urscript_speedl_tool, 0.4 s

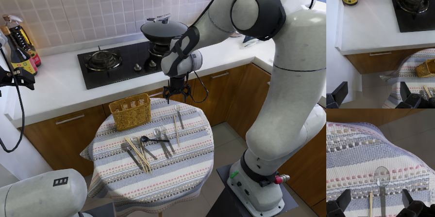R 74 729 729, 2 99 -16, 99 1 14, 88. L -452 379 431, -13 86 49, 95 -4 31, 87. Camera 791, 0 73 68, 100 0 0

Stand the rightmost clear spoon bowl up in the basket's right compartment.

speedl(in_tool([0.000, 0.001, 0.001, 0.00, -0.01, 0.00]), a=5) # right
rq_move(0) # right
speedl(in_tool([0.000, 0.000, 0.000, 0.00, 0.00, 0.00]), a=5) # left
rq_move(1) # left
